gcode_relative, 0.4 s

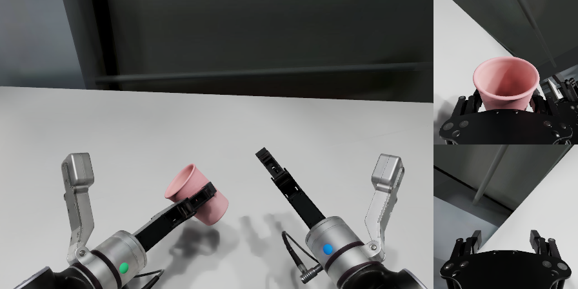R 460 -86 150, 93 33 -14, 6 -53 -84, 66. L 427 37 117, 77 -60 -22, -22 -57 79, 60. Camera 100 36 562, 71 -6 -71, -3 -100 5

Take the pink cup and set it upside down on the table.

T1 G91 G1 X-22.9 Y25.2 Z-0.7 A17.3 B7.5 C2.8 S66.2
T2 G91 G1 X20.4 Y-5.6 Z12.3 A-15.4 B11.2 C5.3 S37.4
